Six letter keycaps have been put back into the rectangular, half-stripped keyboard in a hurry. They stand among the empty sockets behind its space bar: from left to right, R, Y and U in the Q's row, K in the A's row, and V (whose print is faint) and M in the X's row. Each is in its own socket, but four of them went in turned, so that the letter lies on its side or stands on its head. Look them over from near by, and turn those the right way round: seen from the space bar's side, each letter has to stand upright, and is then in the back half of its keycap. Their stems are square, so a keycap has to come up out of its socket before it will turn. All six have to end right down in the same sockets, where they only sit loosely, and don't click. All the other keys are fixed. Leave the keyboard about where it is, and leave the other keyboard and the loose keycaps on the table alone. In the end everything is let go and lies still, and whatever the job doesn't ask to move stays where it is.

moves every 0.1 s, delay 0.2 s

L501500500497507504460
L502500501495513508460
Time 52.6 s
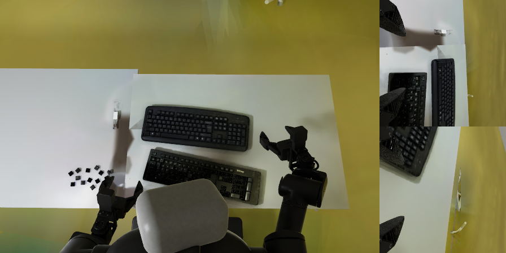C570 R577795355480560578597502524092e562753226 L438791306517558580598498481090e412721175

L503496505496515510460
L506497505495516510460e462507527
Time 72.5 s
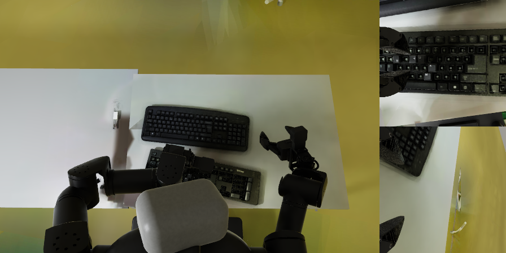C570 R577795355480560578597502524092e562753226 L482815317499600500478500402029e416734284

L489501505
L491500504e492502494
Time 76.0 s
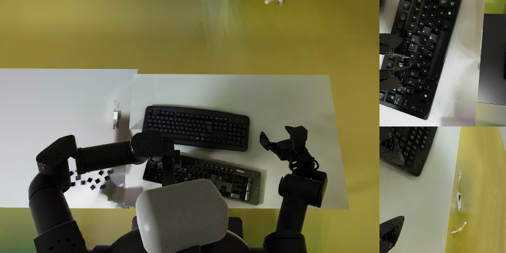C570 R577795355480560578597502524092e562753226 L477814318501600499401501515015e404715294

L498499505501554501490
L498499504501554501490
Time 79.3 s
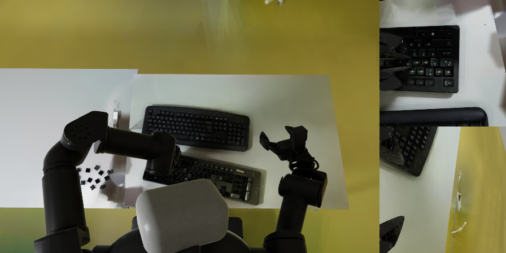C570 R577795355480560578597502524092e562753226 L476817320500600500522500598020e420697307

L504492499500500500507
L508490500501500500508
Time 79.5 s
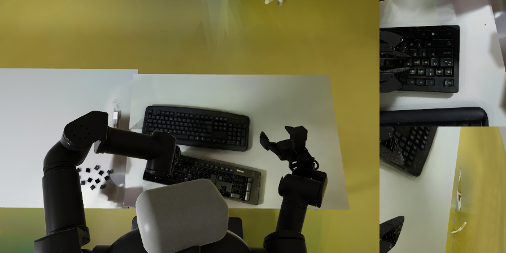C570 R577795355480560578597502524092e562753226 L476817319500600500522500598019e420697307

L514494499501500499506
L518498497
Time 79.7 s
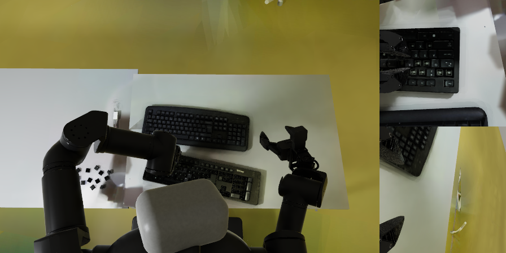C570 R577795355480560578597502524092e562753226 L477815319500600500522500598024e421696307

L512500497
L510500498
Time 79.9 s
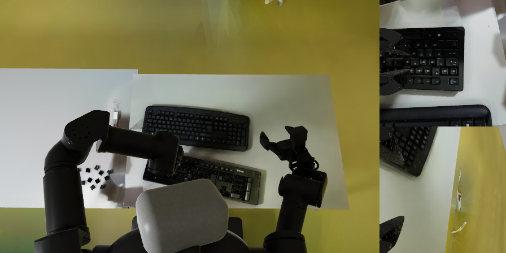C570 R577795355480560578597502524092e562753226 L480814319500600500522500598026e422697307

L510501499e507510498
L512501498e507511498
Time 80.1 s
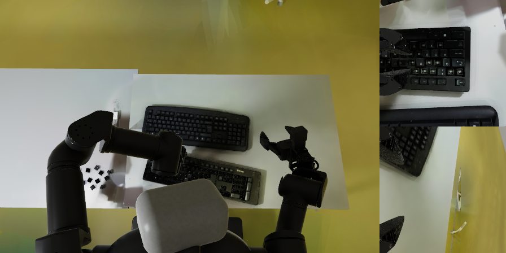C570 R577795355480560578597502524092e562753226 L482814318500600500522499598026e424698307

L510501496
L506503498
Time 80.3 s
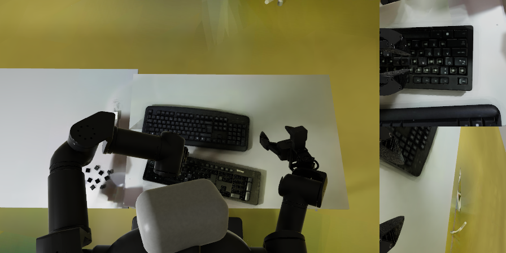C570 R577795355480560578597502524092e562753226 L484815318500600500522500598026e425699307

L503506500
L502506500
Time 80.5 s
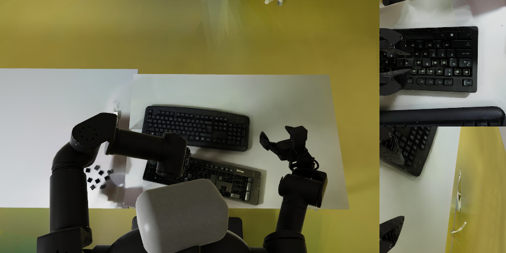C570 R577795355480560578597502524092e562753226 L485815318501600500522500598026e426701307

L501505500
L501505500
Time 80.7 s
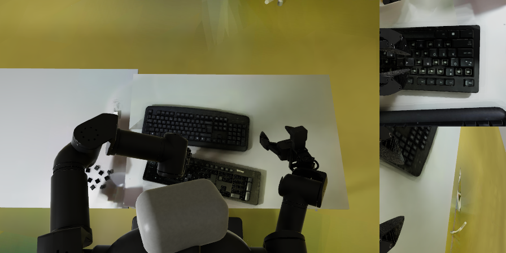C570 R577795355480560578597502524092e562753226 L485817317501600500522500598026e426701307

L500503500
Le499506498
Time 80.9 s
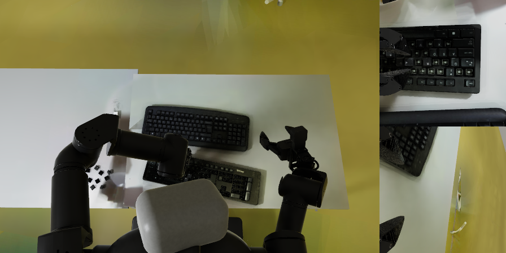C570 R577795355480560578597502524092e562753226 L486817318501600500522500598026e427702307

Le499505498
L501500498
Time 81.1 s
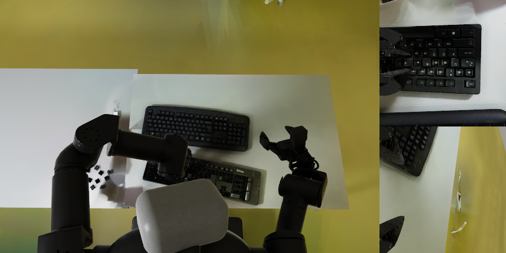C570 R577795355480560578597502524092e562753226 L485818318500600501522499598026e426703306

hold
hold
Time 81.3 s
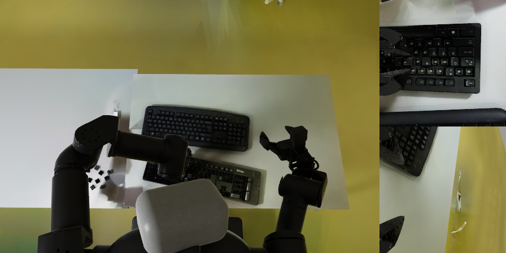C570 R577795355480560578597502524092e562753226 L486818318501600500522499598026e426703306

hold
L500500499500500500494
L500501499500500500494
L500501499500500500484
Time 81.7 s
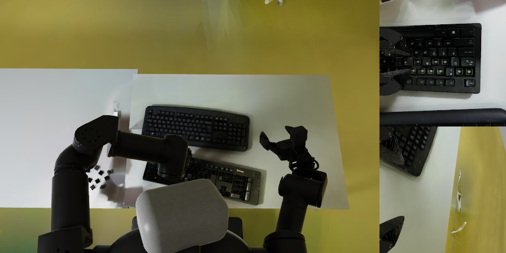C570 R577795355480560578597502524092e562753226 L486818318501600500522500598024e426703306

L500501500500500500485
L500500501500500500487
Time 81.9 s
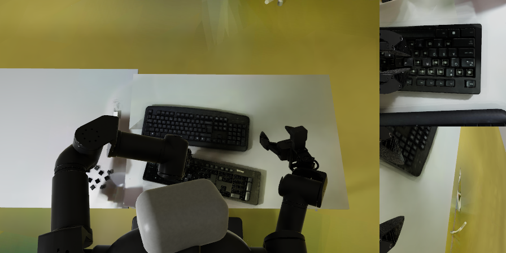C570 R577795355480560578597502524092e562753226 L486818317501600500522500598018e426703306

L500500501500500500489
L500500501500500500494
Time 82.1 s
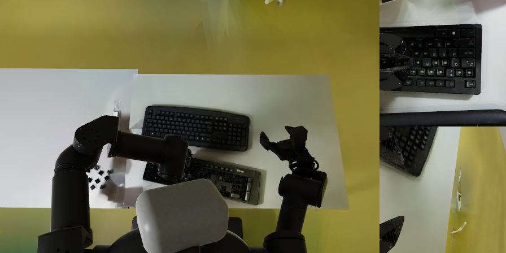C570 R577795355480560578597502524092e562753226 L486818317501600500522500598015e426703306

L500500501500500501494
L500499501500500501494
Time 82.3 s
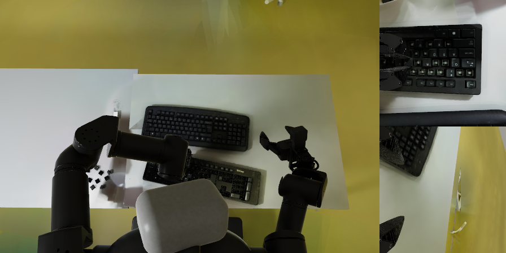C570 R577795355480560578597502524092e562753226 L486818317501600500522500598015e426703306

L500497502
L500495502
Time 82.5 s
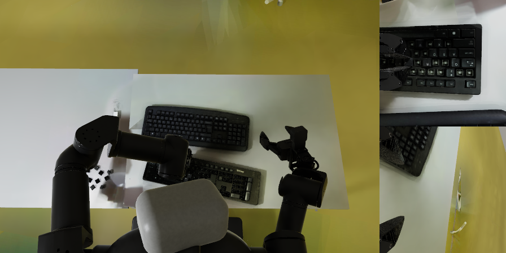C570 R577795355480560578597502524092e562753226 L486818317500600500522500598015e427703306

L500493501
L500491500500492499490e494508496
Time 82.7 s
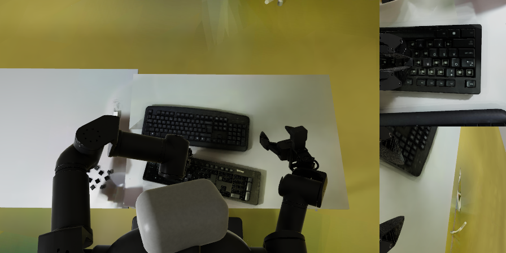C570 R577795355480560578597502524092e562753226 L486817317500600500522500598015e427703306

L500490501500483500490e493516493
L502494499500470499490
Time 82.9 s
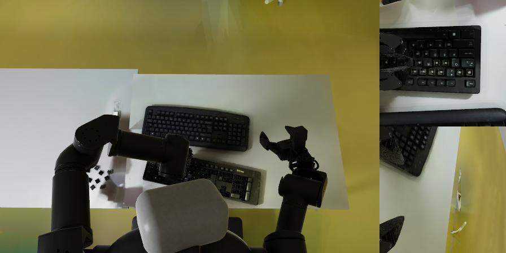C570 R577795355480560578597502524092e562753226 L485815318499600500518500598015e426704306

L504498501500460499490
L504501498499456498490
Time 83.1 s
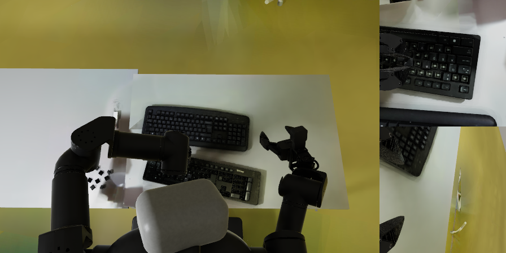C570 R577795355480560578597502524092e562753226 L485814318499600502498498600015e425711303

L506501496498455497490e500538475
L503500499499450498490
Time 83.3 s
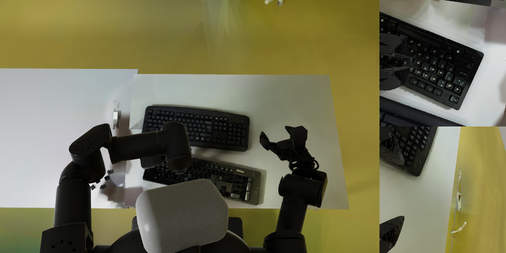C570 R577795355480560578597502524092e562753226 L486814317500600501466499594015e425721297

L498500501499444500490e481525476
L492501500497439501490e473526472
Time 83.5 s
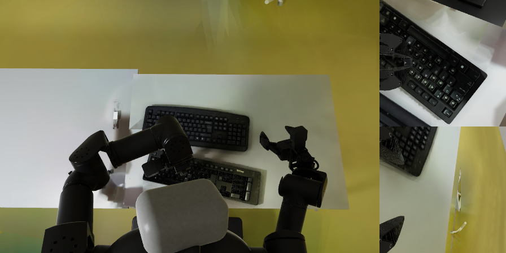C570 R577795355480560578597502524092e562753226 L488814318502600502451499587015e424725294

L485503499496439503490e472526468
L489506495497459502490
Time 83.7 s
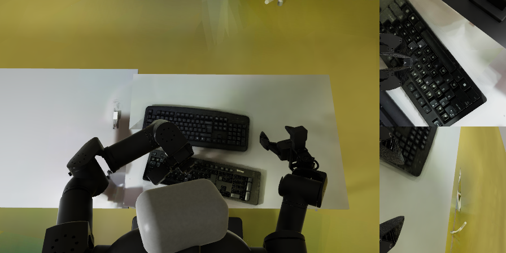C570 R577795355480560578597502524092e562753226 L488813319502600503421500561015e421730289

L499506493499476500490
L501504497500489499490
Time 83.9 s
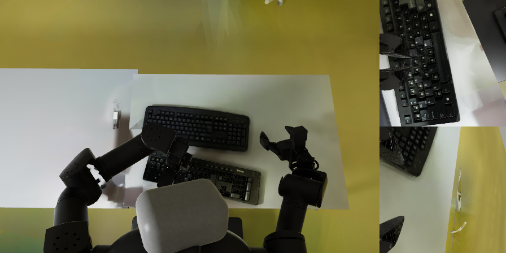C570 R577795355480560578597502524092e562753226 L485814318499600500405499531014e417734284

L499504498
L499502501
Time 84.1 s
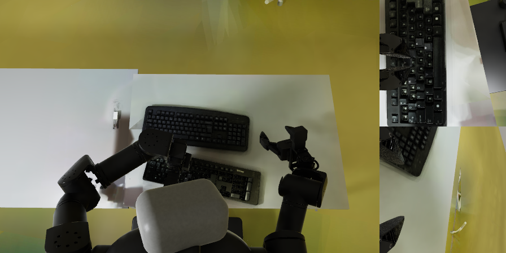C570 R577795355480560578597502524092e562753226 L486815317500600500402500522014e415736281

hold
hold
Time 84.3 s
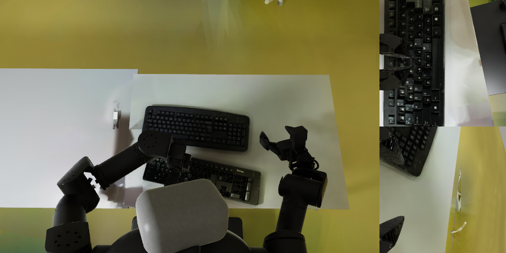C570 R577795355480560578597502524092e562753226 L486816317500600500402500522014e415736281

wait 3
L500501500
L500502499
L500502499
hold
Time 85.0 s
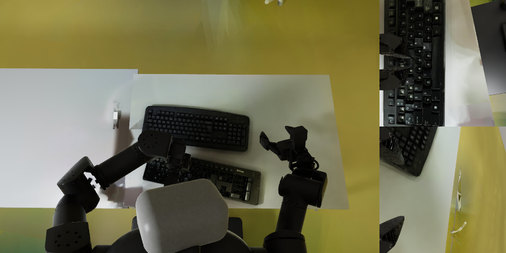C570 R577795355480560578597502524092e562753226 L486816317500600500402500522014e415736281

L500501499
L500502499
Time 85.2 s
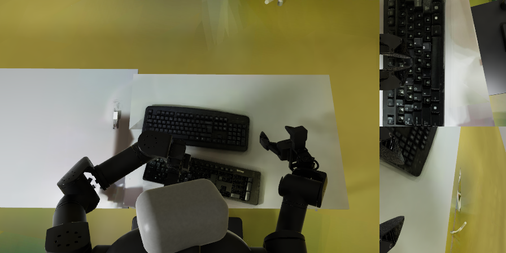C570 R577795355480560578597502524092e562753226 L485816317500600500402500522014e415736281

L500502499
L500502500
Le499497504
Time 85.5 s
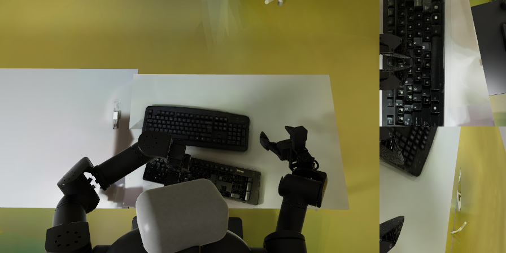C570 R577795355480560578597502524092e562753226 L485817317500600500402500522014e415736281

Le499496504
hold
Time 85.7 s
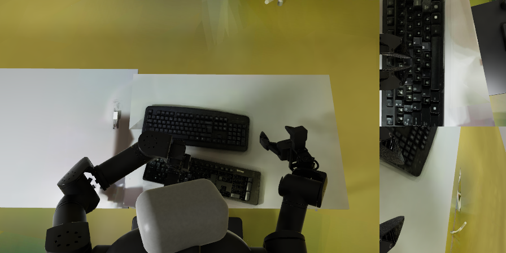C570 R577795355480560578597502524092e562753226 L486817317500600500402500522014e415736281

hold
hold
